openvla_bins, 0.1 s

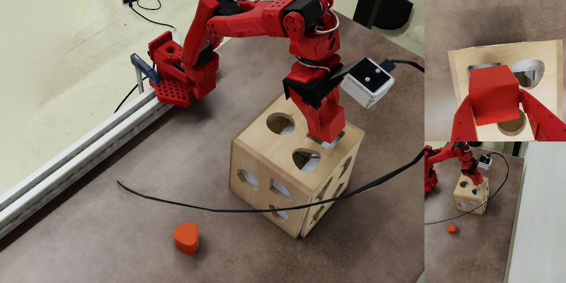R 149 -35 645, 25 74 62, -67 60 -44, 37. Camera 696, 0 -58 -82

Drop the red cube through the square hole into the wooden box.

129 128 130 130 129 129 0
